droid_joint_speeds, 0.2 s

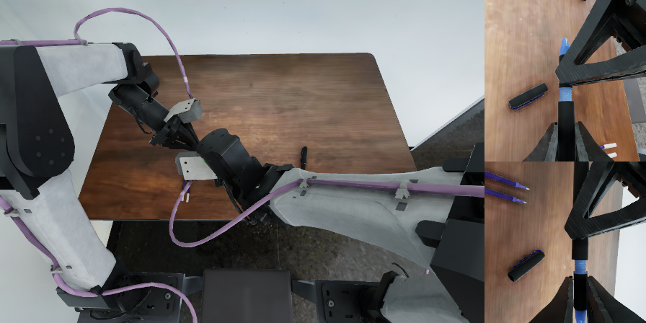R joints 54 101 48 18 19 -64, 311 87 103, 72 43 -55, 57 8 82, 10. L joints 1 121 88 -79 44 94, 320 138 97, -28 -69 -67, -94 4 35, 12. Camera 53 1 555, 44 4 -90, 4 -100 -3

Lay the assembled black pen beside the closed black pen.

[0.06, 0.08, 0.11, 0.05, -0.06, 0.02, 1.00, -0.03, -0.01, -0.02, 0.02, 0.14, -0.01, 1.00]
